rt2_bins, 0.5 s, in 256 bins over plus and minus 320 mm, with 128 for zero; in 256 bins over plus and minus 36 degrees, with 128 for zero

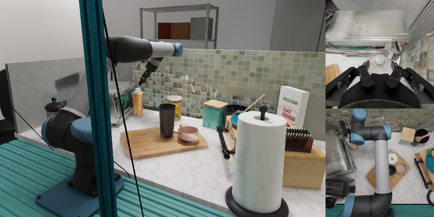R 745 286 236, -17 51 -84, 95 31 0, 68. Camera -510 -578 527, 83 46 -30, 49 -87 0

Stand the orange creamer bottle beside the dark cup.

0 126 132 119 128 128 128 50
